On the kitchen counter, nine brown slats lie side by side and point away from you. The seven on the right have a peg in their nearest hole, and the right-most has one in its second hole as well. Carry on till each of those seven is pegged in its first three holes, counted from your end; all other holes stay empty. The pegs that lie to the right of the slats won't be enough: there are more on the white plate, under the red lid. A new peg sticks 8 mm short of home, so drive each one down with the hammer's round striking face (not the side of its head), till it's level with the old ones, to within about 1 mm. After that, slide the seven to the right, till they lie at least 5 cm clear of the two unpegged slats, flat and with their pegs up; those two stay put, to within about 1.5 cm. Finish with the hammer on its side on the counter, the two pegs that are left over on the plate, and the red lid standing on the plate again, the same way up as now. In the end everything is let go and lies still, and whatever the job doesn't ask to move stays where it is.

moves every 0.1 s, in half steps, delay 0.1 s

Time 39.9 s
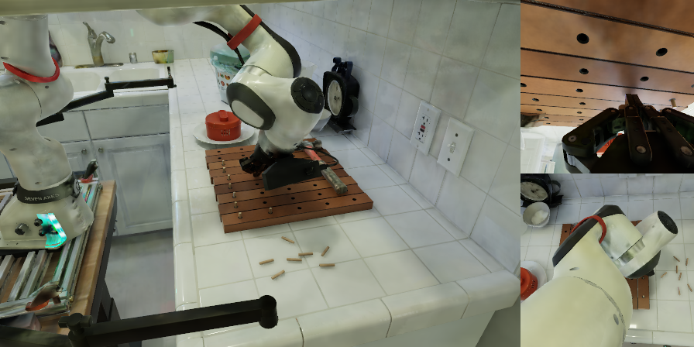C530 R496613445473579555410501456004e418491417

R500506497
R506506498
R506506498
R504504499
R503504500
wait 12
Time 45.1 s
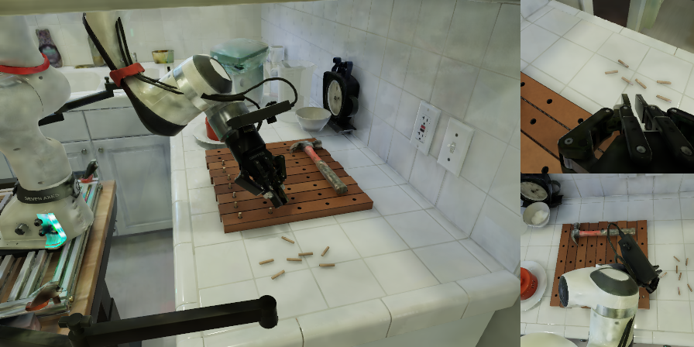C530 R512602395554567448431500428015e397480422

R487566493501474494500
R486554501504484499500
R493544503506492501500
R498534501506496501500
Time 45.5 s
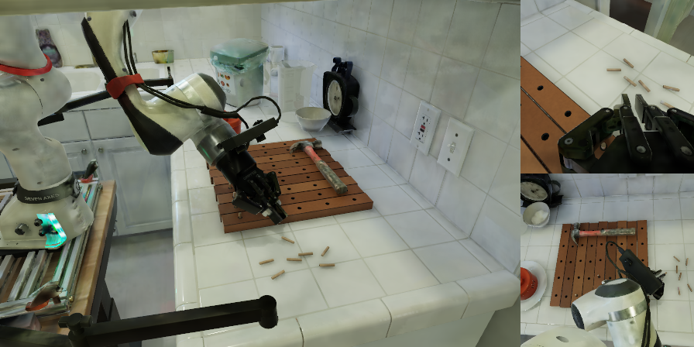C530 R511609391565560454443498418015e402482420

R502528499506500501500
R502528496506500501500
R501526494506502501500
R499526493506502501500
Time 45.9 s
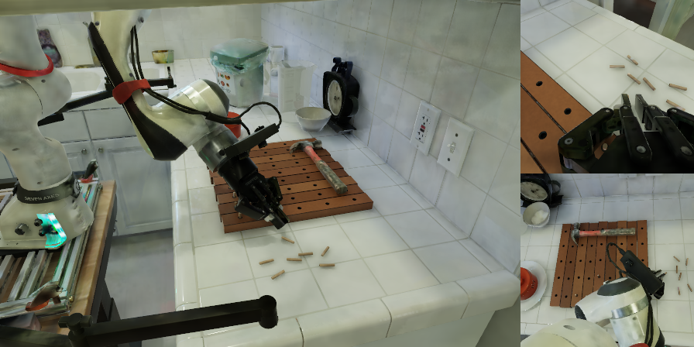C530 R513613391566560456445499416015e405483419

R499526493506502501500
R498526494
R495520497
R493516498
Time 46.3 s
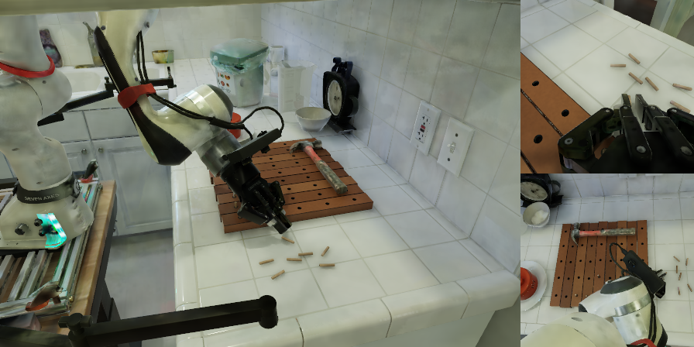C530 R514615390566561456446499416015e408484418

R492512499
R490508500
R489508499
R489508499
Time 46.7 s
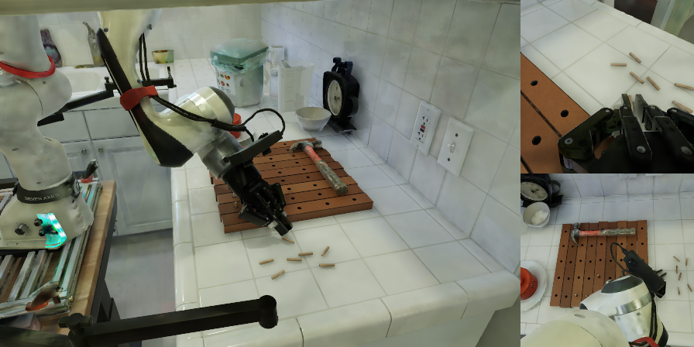C530 R515616390566561456446499416015e409485418

R489506499
R490506500
R490504503
R493502503
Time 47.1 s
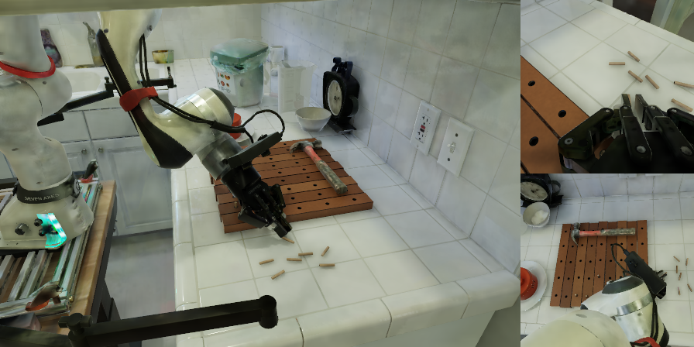C530 R514617390566561456445500417015e409485418

R493500503
R495498504
R497496503
R500496503
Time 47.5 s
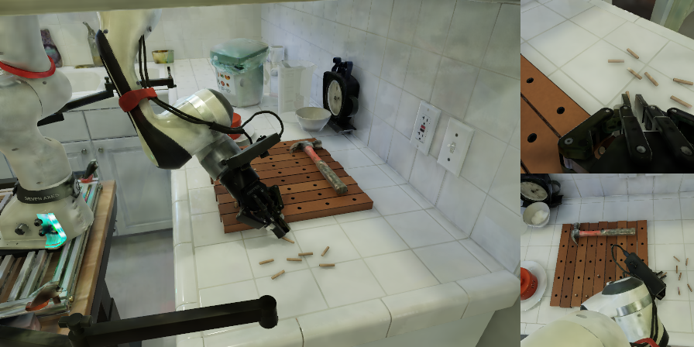C530 R513618390566562456445500417015e409485418

R500496503
R500494503
R500496503
R498496501
R498496501
R499496498
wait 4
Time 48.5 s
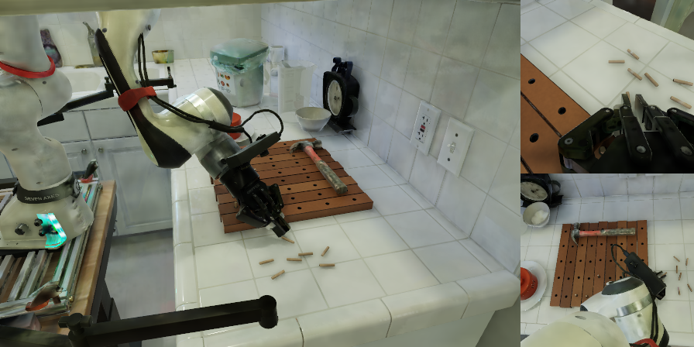C530 R513617390566562457445501417015e408485418

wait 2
R504504499
R507510497
R509512495
R511516494
R513520494
R513522494
R515524496
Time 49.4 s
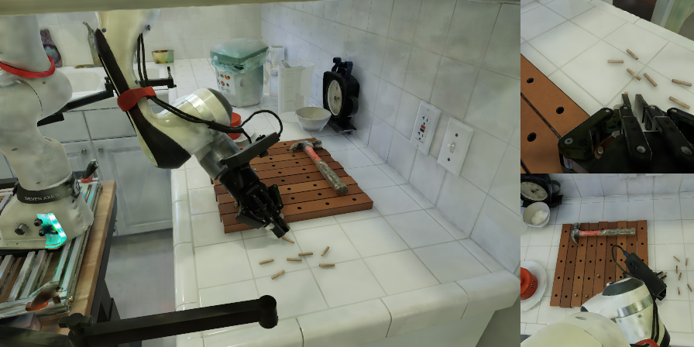C530 R513617389566562457445500416015e408485418

R515522496
R516520497
R517518496
R517516496
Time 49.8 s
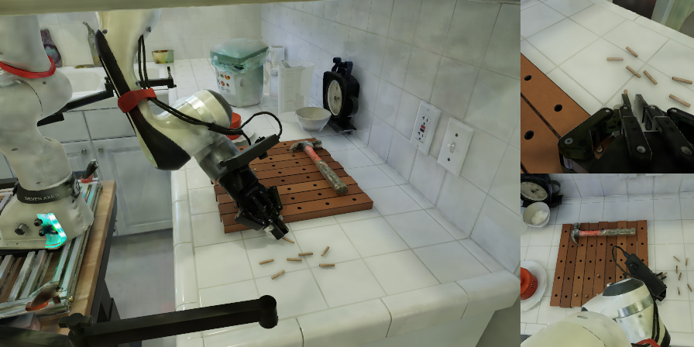C530 R513618389566562457445500416015e409485417

R517516496
R516514497
R513512497
R509506498
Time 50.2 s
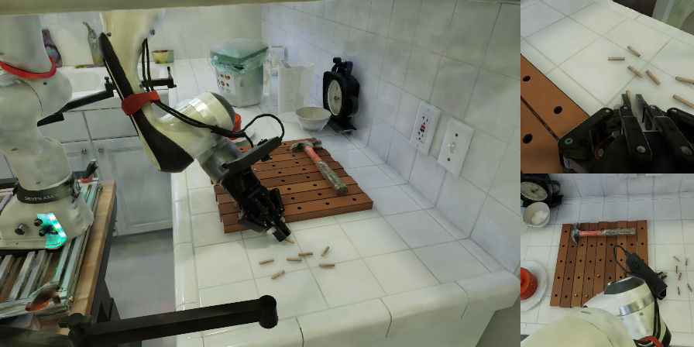C530 R514620389566562457445501416015e411486417

hold
hold
R496502501
R494502499
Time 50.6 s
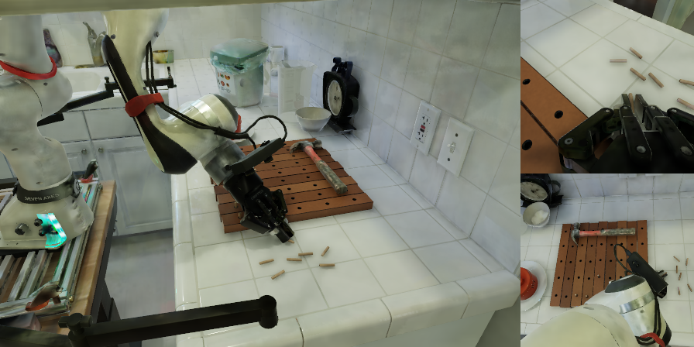C530 R516620389566562457445501417015e412487417

R494502499
R494502499
R494502499
R494502499
R494502499
R494502499
R496502501500500500486
R494502499500500500486
R496502501500500500489
R495500504
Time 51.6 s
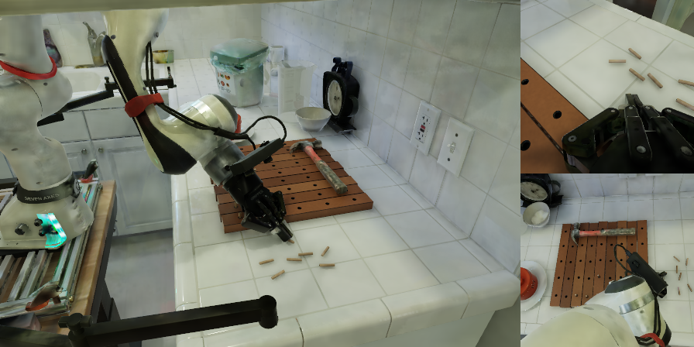C530 R515620389566561457445501417004e412487417

R495500504
R495500504
R495488504
R495478504
R496450511503510503497
R495420519507518505497
R496398534512528508497
R498382548516532510497
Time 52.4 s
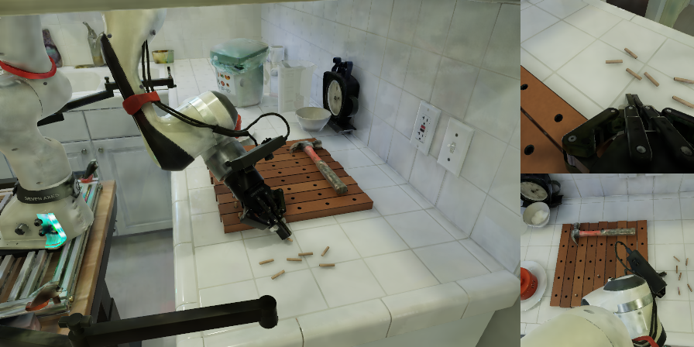C530 R515617389562563453439501421004e410486418

R495394555521534514497
R494416559525532516497
R491442556529530517497
R493460552532530518497
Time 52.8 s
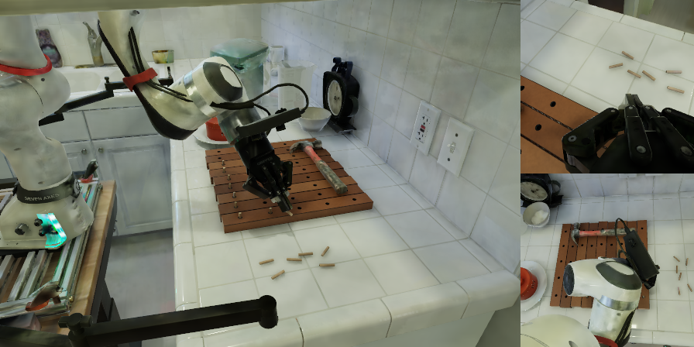C530 R515606397547573450424505435004e402482421

R493468549533528519497
R499470550536526520497
R506466549538522518497
R512464550538520516497
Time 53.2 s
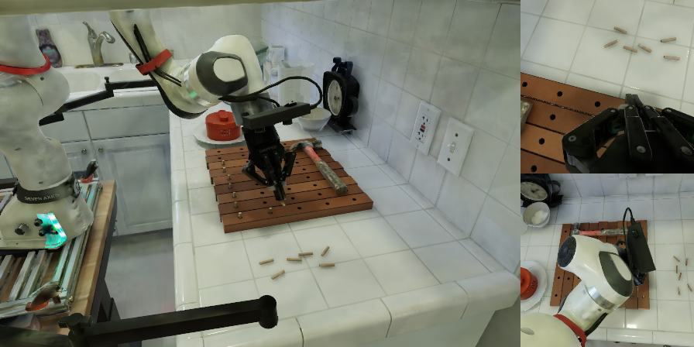C530 R512606404533584457414507449004e400481423

R512464550541518516497
R512464550541516516497
R513466551544514516497
R514466550545512515497
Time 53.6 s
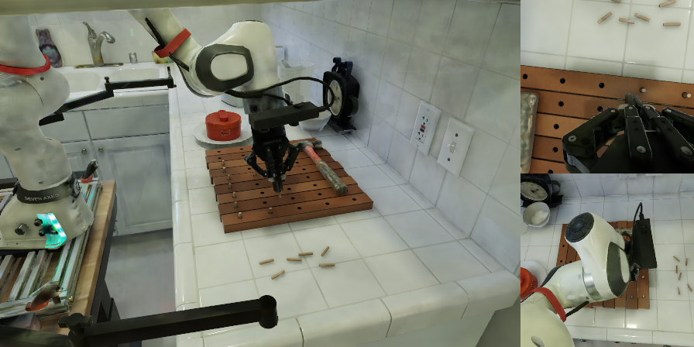C530 R510605412519594472408508463004e400481423

R517468550547510514497
R520470548548510512497
R522474549550508511497
R524476550552508510497
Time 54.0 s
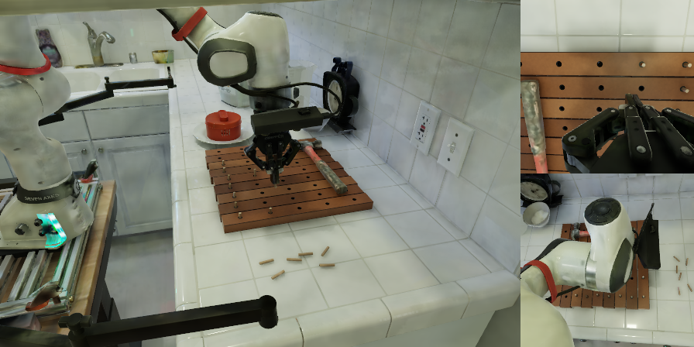C530 R508603420508600495403506475004e400481423

R526476551552506510497
R527476553553506509497
R528476554555506507497
R530474553556506506497
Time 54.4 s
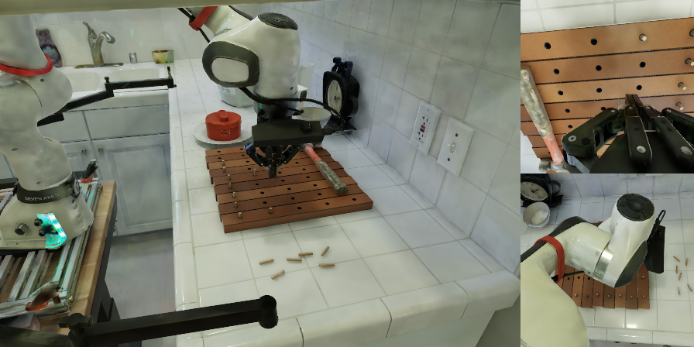C530 R507603425501599516402503483004e403482422

R530474553556506506497
R531474552557504503497
R532486546551504500497
R533496541544502498497
